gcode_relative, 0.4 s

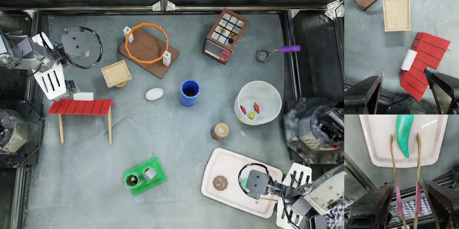R -185 -317 100, -5 -10 -99, 93 -37 -1, 38. L 119 238 181, 10 -24 -97, -92 -38 0, 64. Camera -122 -7 845, 21 -2 -98, -1 -100 2

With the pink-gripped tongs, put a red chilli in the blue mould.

T1 G91 G1 X0.2 Y0.8 Z1.0 A0.0 B0.0 C0.1 S25.4
T2 G91 G1 X0.0 Y0.0 Z0.0 A0.0 B0.0 C0.0 S65.4
